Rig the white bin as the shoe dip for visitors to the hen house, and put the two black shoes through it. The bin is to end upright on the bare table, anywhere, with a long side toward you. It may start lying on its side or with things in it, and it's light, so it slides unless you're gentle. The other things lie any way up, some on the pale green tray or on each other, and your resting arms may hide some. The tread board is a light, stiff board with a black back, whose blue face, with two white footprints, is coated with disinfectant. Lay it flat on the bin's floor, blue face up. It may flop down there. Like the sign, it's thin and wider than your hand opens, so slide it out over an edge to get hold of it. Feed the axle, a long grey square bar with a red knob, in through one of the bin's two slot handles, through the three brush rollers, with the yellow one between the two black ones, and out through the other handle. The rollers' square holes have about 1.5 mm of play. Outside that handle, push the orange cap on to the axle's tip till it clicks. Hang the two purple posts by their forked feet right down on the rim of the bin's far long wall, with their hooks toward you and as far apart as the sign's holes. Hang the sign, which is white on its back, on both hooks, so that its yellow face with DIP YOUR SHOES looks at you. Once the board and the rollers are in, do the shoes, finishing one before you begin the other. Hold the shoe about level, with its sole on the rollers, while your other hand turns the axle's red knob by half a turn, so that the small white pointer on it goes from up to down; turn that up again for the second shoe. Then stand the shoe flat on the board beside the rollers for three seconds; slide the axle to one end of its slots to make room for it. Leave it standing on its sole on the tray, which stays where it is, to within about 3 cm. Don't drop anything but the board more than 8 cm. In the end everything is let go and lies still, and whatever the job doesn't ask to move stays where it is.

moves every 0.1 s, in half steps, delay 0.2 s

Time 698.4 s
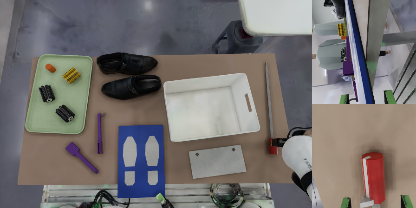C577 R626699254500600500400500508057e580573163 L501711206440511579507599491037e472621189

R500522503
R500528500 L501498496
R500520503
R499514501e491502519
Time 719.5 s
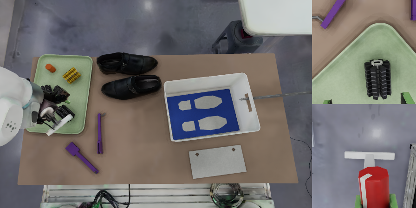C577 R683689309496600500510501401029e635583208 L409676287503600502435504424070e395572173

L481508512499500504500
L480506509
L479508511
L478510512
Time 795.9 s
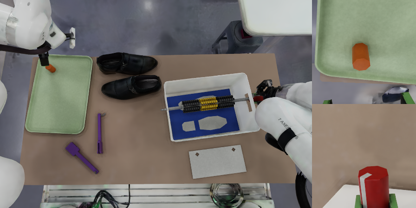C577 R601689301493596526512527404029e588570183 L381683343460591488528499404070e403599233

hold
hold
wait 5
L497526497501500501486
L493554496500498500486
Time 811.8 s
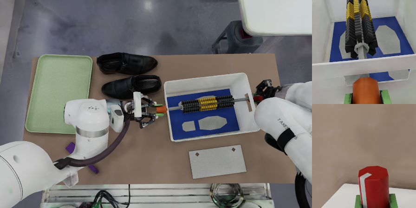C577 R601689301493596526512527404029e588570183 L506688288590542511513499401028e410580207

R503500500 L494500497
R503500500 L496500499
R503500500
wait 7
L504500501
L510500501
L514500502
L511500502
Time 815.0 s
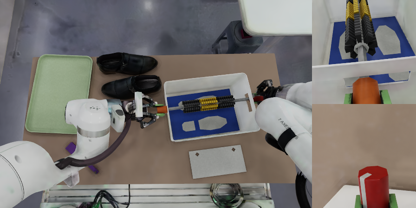C577 R602689301493596527511527404029e587570182 L507688288590542511513499401028e410580206

R526442502501498501521 L446470496500500503513
R530442501504490507512 L430464511499500510500
R520466499510484512500 L433472525499500518500
R518486501512484514500 L447482536499502521500
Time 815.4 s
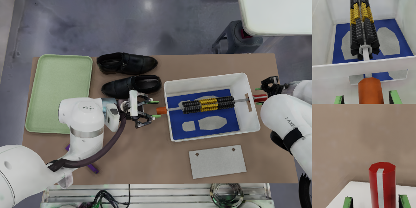C577 R603680301490596528514529405057e586570179 L500683289590543511513500401047e408578202

R518494501513482515500 L450486544499502524500
R511500502513480518500 L449492548499500530500
R511506502513484515500 L459492546499500527500
R511506502513484515500 L460492545498500526500
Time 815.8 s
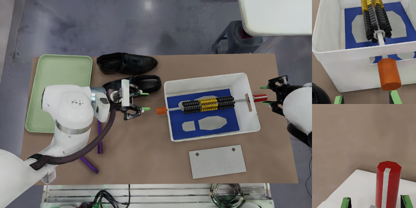C577 R605679301476591534522539411056e589570178 L490679298581558511512502401047e406577199

R507504501513482515500 L452496551498500528500
R511504500512484514500 L455494548501500525500
R514504502512484514500 L460494545501500525500
R509502503515480517500 L455496548499500530500
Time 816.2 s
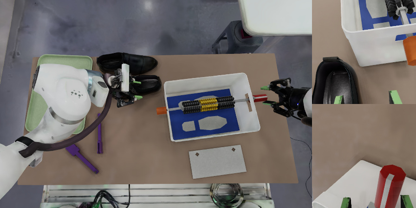C577 R607680301462585537527549417056e594569180 L483676308570571511511505401047e406577201

R511502502513484515500 L458494548499498527500
R516504504513484515500 L455492548498500526500
R510504504515480514500 L452496548498500528500
R513504501512484514500 L456492547498498526500
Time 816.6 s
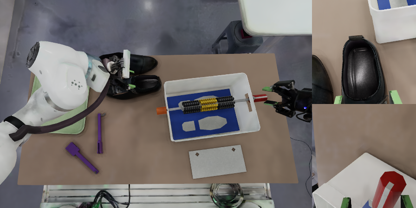C577 R607681302449577539532559426056e599569184 L476675317556582512510508401047e406579205

R516506501512484514500 L456492547498500526500
R511504502515482514500 L452496548499500530500
R511502502513484515500 L455492548499498527500
R517504502513484515500 L455492548499498527500
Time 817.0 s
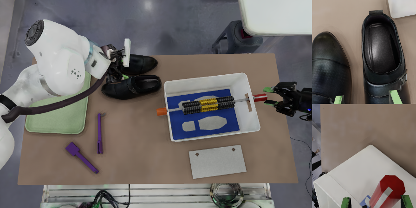C577 R608682302436567537534569436056e605570190 L468673327540591512508509401047e407582210

R513502501513482515500 L451492550499500530500
R514502502512486514500 L453490547499498527500
R516506501512484514500 L455490548499498527500
R511504500515482514500 L449494551499500530500
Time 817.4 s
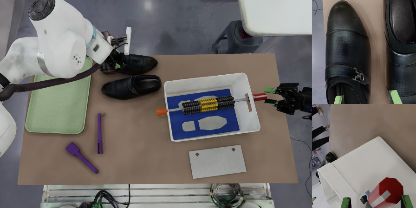C577 R609683302426557535533576445056e611572196 L461671336525596512507511401047e408585216

R514504500512484514500 L455490548499498527500
R517506500513484515500 L462490541499498521500
R514504500515482514500 L463494531501498520500
R516504501512484514500 L465492528499498518500
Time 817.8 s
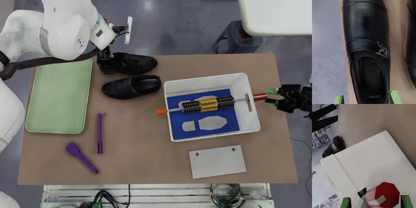C577 R610684302417546530530584456056e619575203 L454669346508599513504512401047e411591224

R516504498506492505500 L478498518499498510500
R513502498510486510500 L483500506
R513502495516478515500 L484500499
R520510499518474525500 L487500499
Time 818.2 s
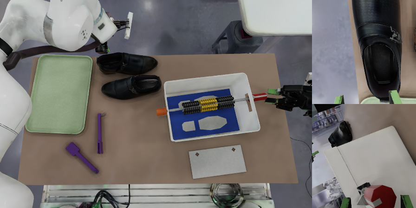C577 R611684302410536524528590466056e629582210 L451668350500599512504512401047e413595228

R524514501518474522500 L489500498
R517506500519474521500 L489502498
R517502500518474519500 L490500499
R521508498518476522500e542570545 L494500500
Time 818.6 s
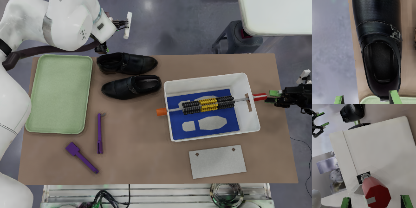C577 R612686302402518509516597483056e639592219 L450668350500599512504512401047e413595228

R524510498518474522500e541576544
R517508500516478518500
R516506501513482512500
R514502497507492507500
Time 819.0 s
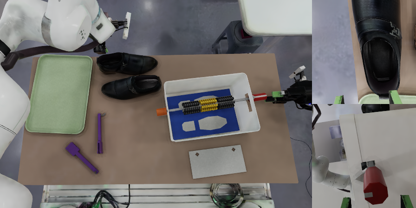C577 R614687302400502492502600496056e646605226 L449668350499599512504512401047e413595228

R511500497
R508500497
R507500498
R507502498
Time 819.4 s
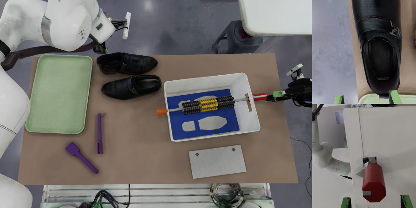C577 R615687302401499488499600499056e649610229 L449668350499599512504512401047e413595228

R506502497
hold
hold
hold
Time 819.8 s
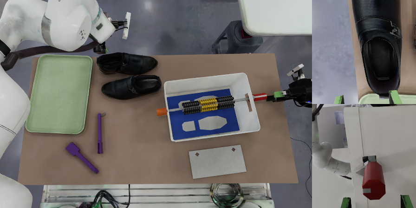C577 R616687301401499489499600499056e649610229 L449668350499599512504512401047e413595228

hold
R483500498 L504522501500498500488
R463500495 L507546504499494501488
R452500496 L511568505500492503490
R455500499 L513570510501492501500
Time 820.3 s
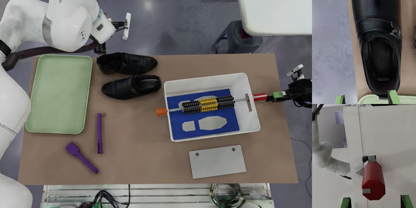C577 R613687301401499488499600500056e648609229 L450672350499599512506512401036e413596228

R476498499 L507544504
R474500498 L502536504500496500500
R466500498 L502536504
R470500499 L504532504
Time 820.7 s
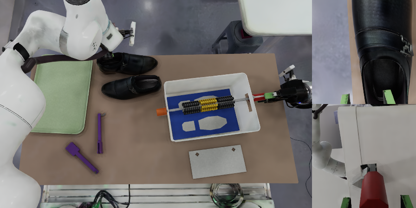C577 R606687300401499488499600500056e645605228 L451683351498599512510512401035e415599231

R489500500 L503530506
R506498503 L497522503
R504498501 L499528504
L502522504
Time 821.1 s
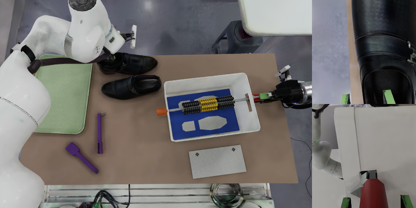C577 R603687300401500489500600500056e643604228 L451690352498599512511512401035e415601232

L500514503
L499508501
L500514503
L502516504
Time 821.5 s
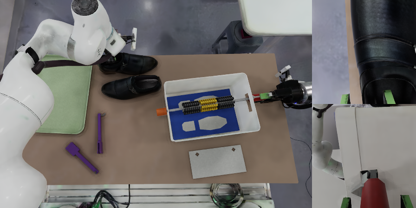C577 R602687300401500489500600500056e644604228 L451693352498599512510512401035e415602233

L500516503
L500514503
L500510503
L501504501
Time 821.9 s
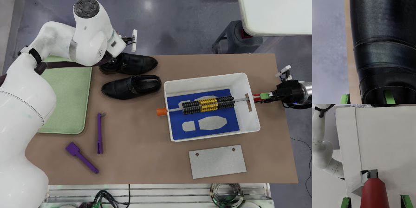C577 R602687300401499489499600500056e644604228 L451697353498599512510512401035e415603234

hold
hold
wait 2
R501500499500500500460 L500498500500498500464
R500500500500500500460 L500500500500498500464
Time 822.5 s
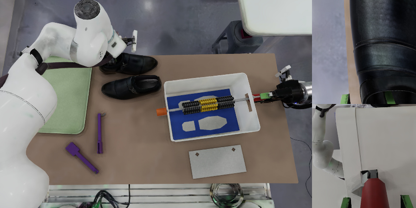C577 R602687300401499489499600500056e644604228 L452697353498599512511512401035e415603234

R500500500501500499460 L500500500500500500467
R500500500501500499460 L500500500500500500477
R500502500500500500464 L500500500500500500486
R499502499500500500471 L499500499500500500495
